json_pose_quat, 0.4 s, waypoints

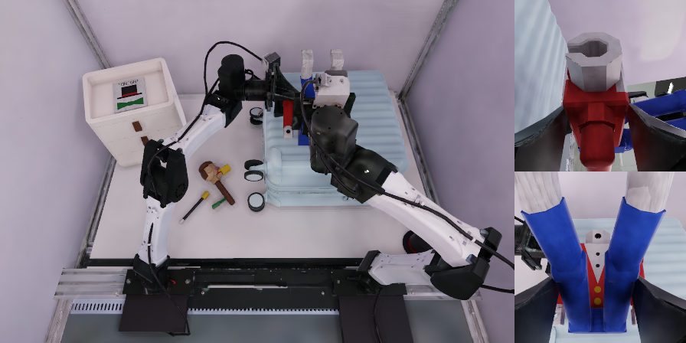R 302 -135 438, 100 -3 -5, -3 -100 1, 67. L 399 -104 345, -6 -100 1, -17 2 99, 56. Camera -198 -24 971, 52 4 -85, 1 -100 -4
{"right": {"position": [0.302, -0.135, 0.438], "rotation": [0.014, 0.724, -0.008, 0.689], "gripper": 0.067}, "left": {"position": [0.399, -0.104, 0.345], "rotation": [0.709, 0.700, -0.082, 0.039], "gripper": 0.056}}

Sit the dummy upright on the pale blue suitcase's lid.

{"right": {"position": [0.286, -0.130, 0.442], "rotation": [0.001, 0.708, 0.005, 0.706], "gripper": 0.027}, "left": {"position": [0.413, -0.098, 0.339], "rotation": [0.709, 0.706, -0.004, 0.000], "gripper": 0.015}}
